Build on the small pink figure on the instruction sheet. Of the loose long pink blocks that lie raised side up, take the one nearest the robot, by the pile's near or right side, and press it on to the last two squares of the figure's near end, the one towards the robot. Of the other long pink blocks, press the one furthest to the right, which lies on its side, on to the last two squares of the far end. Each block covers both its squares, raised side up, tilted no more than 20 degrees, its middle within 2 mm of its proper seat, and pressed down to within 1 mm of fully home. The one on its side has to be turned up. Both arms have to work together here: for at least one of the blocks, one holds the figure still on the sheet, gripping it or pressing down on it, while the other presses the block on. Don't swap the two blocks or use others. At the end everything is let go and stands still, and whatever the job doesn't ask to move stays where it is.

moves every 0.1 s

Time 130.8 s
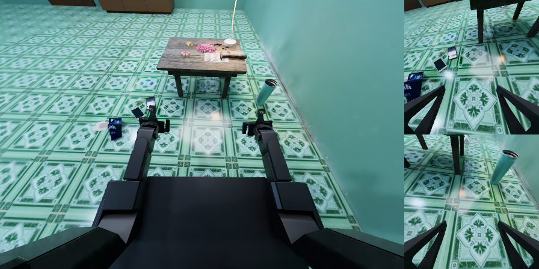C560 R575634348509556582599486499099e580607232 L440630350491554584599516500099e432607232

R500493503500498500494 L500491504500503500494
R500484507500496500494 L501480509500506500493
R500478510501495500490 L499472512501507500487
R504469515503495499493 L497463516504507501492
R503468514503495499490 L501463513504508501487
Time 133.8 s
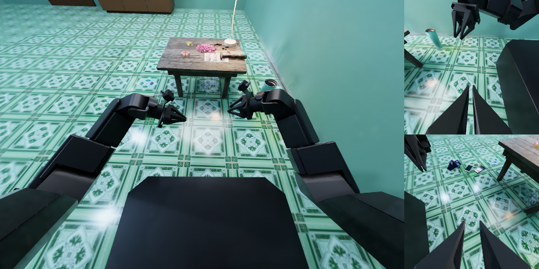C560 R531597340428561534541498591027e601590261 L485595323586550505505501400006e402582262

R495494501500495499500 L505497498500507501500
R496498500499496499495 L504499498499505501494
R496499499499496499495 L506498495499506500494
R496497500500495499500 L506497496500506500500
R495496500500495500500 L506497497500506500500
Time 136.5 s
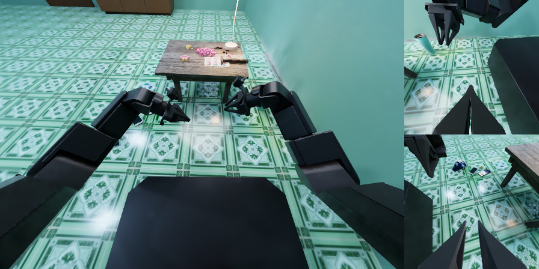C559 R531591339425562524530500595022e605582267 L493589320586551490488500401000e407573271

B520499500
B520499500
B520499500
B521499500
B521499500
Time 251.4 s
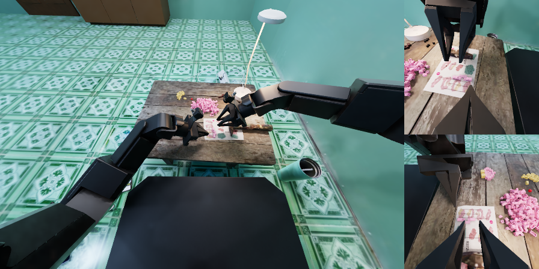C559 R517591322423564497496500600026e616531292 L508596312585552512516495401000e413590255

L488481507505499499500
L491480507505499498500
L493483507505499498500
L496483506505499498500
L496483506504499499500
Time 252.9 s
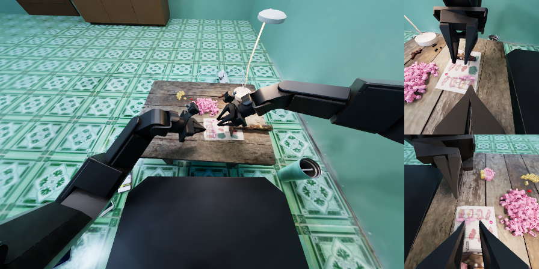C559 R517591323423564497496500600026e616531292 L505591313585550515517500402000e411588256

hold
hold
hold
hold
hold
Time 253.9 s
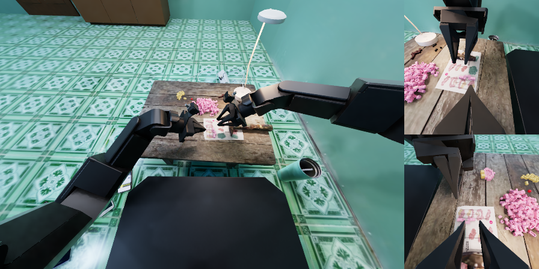C559 R517591323423564497496500600026e616531292 L505591313585550515517500402000e411588256

done
